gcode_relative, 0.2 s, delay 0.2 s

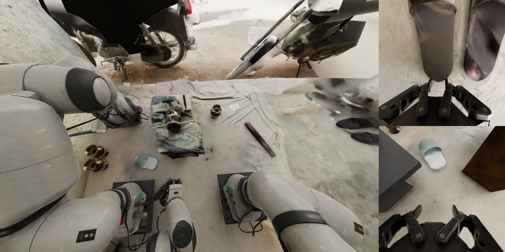R 30 100 87, 33 23 -91, 64 -77 4, 89. L 546 362 26, 2 -11 -99, 100 -3 2, 40. Camera 97 5 864, 40 -7 -91, -7 -100 5

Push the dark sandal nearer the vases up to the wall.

T1 G91 G1 X0.0 Y0.0 Z0.0 A0.0 B0.0 C0.0 S88.8
T2 G91 G1 X0.6 Y2.8 Z-0.3 A-0.2 B-0.2 C-0.2 S40.2
